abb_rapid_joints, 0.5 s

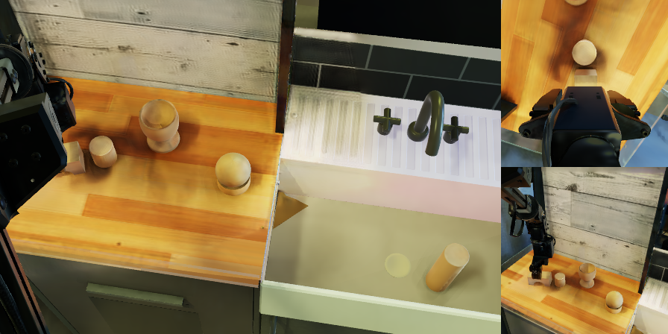R joints 30 37 -2 2 52 95, 340 200 142, 1 1 -100, -91 -41 -1, 55. Camera 3 -103 764, 49 10 -87, 20 -98 0
MoveAbsJ [30.3,37.3,-1.9,2.2,52.3,95.0], vmax, fine, tool0;
g_MoveTo 55.2;

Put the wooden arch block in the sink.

MoveAbsJ [31.3,39.5,-1.8,2.2,49.9,96.0], vmax, fine, tool0;
g_MoveTo 56.0;
